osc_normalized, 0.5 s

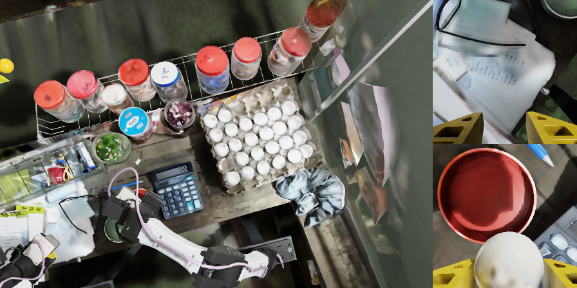R 259 17 80, 10 4 -99, 69 -72 4, 44. L 209 320 167, 15 -22 -96, -82 -57 1, 30. Camera 350 -231 1235, 4 -1 -100, -24 -97 0

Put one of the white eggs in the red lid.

[0.000, 0.086, -0.179, 0.056, 0.000, -0.172, 0.15, 0.000, 0.000, 0.000, 0.000, 0.000, 0.000, 0.36]
